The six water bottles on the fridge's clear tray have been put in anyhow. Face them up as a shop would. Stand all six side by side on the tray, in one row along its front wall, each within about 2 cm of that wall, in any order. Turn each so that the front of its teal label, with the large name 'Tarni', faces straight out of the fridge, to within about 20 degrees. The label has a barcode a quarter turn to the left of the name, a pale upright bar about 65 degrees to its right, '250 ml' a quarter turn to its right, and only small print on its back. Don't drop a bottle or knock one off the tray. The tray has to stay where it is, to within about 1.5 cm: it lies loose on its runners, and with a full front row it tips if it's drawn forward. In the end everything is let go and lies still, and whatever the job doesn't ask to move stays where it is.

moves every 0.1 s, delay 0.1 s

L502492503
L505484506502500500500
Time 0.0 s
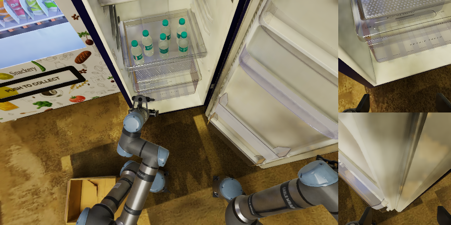C573 R632693268505587549600499491087 L456771340502588547600501492087

L511463514504500500500
L516446521507500499500
L523425529509500499500
L527410535511500499500
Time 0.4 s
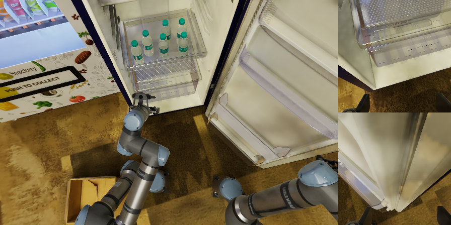C573 R632693268505587549600499491087 L458761343503587550600502492087

L530400539512500499500
L532393541512499499500
L533391542513499499500
L534389542513499499500
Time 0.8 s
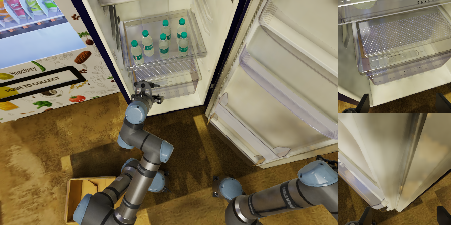C573 R632693268505587549600499491087 L466737353503581558600502493087

L533391541513500499500
L533393541513500499500
L529403537511500499500
L526413533510500499500
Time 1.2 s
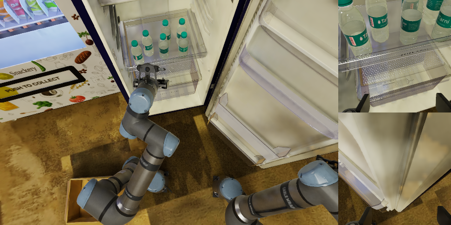C573 R632693268505587549600499491087 L473715362503575566600502493087

L521431526508500499500
L516446520506500499500
L511464513504500499500
L507478508
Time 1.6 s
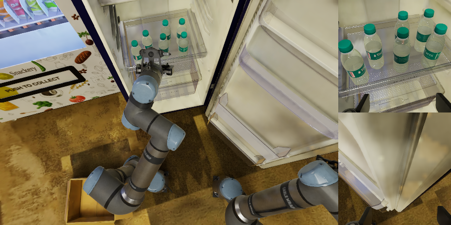C573 R632693268505587549600499491087 L478696369504570571600501493087

L504488504
L502494502
L501497501
hold
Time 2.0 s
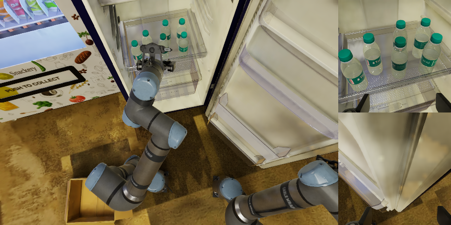C573 R632693268505587549600499491087 L479693370504569572600501493087

hold
hold
hold
hold
L503501506501504500460
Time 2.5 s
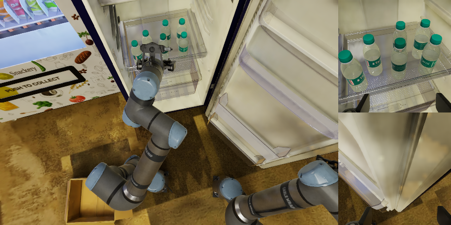C573 R632693268505587549600499491087 L479692370504569572600501493087

L508502511501508500460
L517503525502517499460
L526504536502525499490
L534506548503533498465
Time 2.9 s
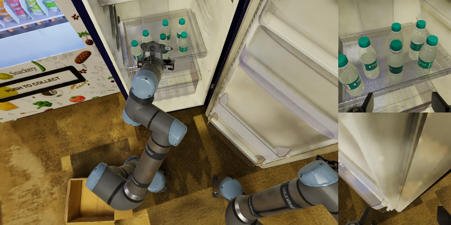C573 R632693268505587549600499491087 L481693372509569572599501487071

L540506557504540497480
L543505562505544495494
L545506565506546494500
L544507565506547493500
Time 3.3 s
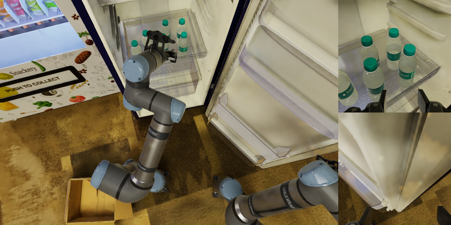C573 R632693268505587549600499491087 L491695385532567567590499457044

L544508564506547493500
L539509558505544492500
L534510553504541492500
L526510541503533493500
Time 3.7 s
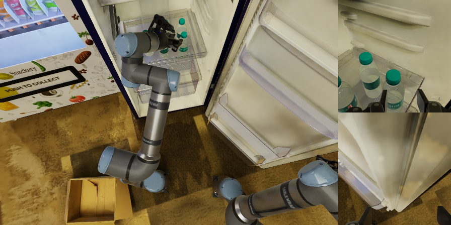C573 R632693268505587549600499491087 L502697400559562551567497426043

L519509532503526494500
L512507521502517496500
L507504513502510497500
L503502507501505499500
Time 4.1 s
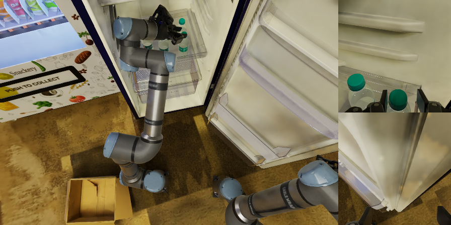C573 R632693268505587549600499491087 L507699409573558536547496412043

L501501504
hold
hold
hold
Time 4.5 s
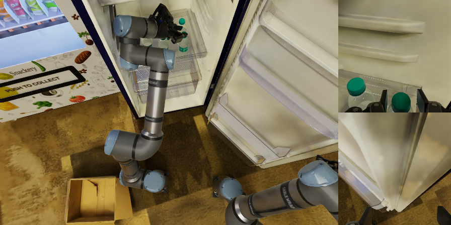C573 R632693268505587549600499491087 L508699410574557535545496411043

hold
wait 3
L503506500500502498500
L505511501501503497500
L507517502501504496500
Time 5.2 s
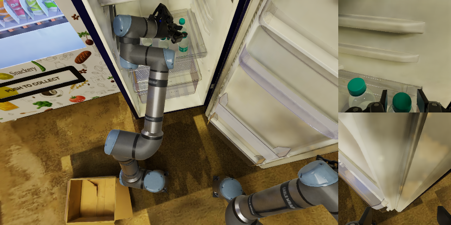C573 R632693268505587549600499491087 L508700410575557535545496411043

L508520501502505496500
L506515501502504497475
L504509500501502498475
L502504499501501499475
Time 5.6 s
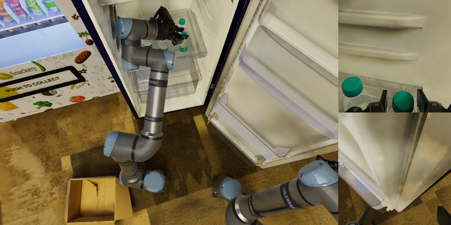C573 R632693268505587549600499491087 L510704411578554533541496409043

hold
L500498499500500500484
L500496499500500500489
L500494499500500500489
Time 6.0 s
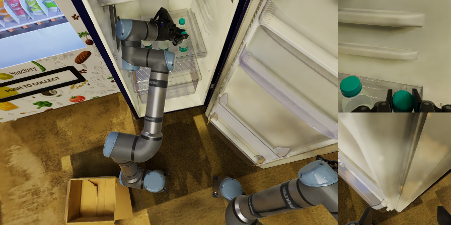C573 R632693268505587549600499491087 L510705411578554533541496409030

L500492500500500500489
L500493500
L500495500
L500497500
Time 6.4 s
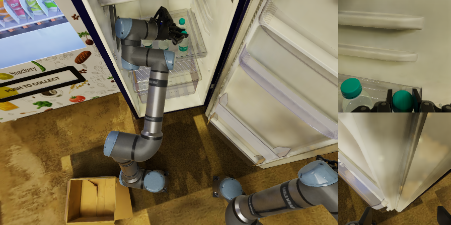C573 R632693268505587549600499491087 L510703411578554532541496409030

hold
hold
hold
L502499502500494500490
L503499504500488500490
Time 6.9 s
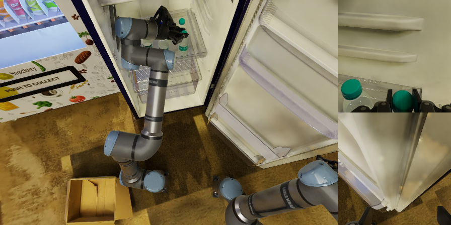C573 R632693268505587549600499491087 L510703411578554533541496409030

L507499506501476501490
L510499507501465502490
L511499508501457502490
L512499508502451502490
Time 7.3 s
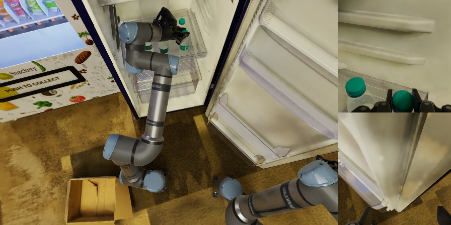C573 R632693268505587549600499491087 L512703413568555548559497420030

L512498506502449502490
L512497505502448501490
L512497503502448501490
L512497501503449502490
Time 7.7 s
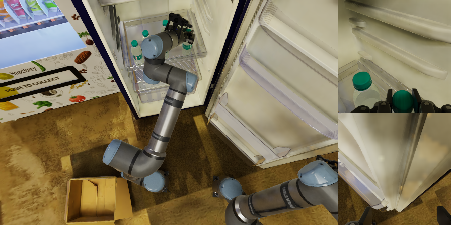C573 R632693268505587549600499491087 L515703415540556572587499452030

L512497498503452502490
L512497496503455502490
L511498494502463502490
L510499494502470501490
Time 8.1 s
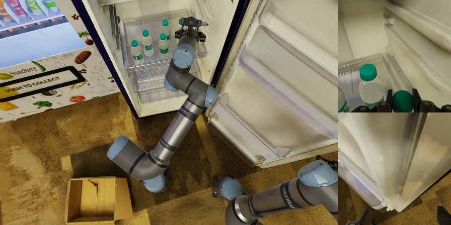C573 R632693268505587549600499491087 L517704415512556582599501485030

L508502495502480501490
L506504496501488501490
L503504498501494501514
L502503499500497500514
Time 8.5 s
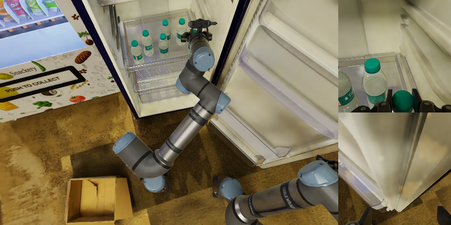C573 R632693268505587549600499491087 L519704414494555583600502505030

L501503499500499500514
L501503500500499500514
L501503500500500500511
L501502500
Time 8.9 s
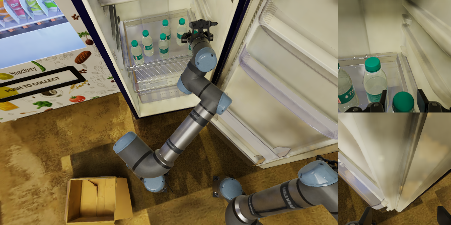C573 R632693268505587549600499491087 L519704414493555583600502506044

hold
hold
hold
hold
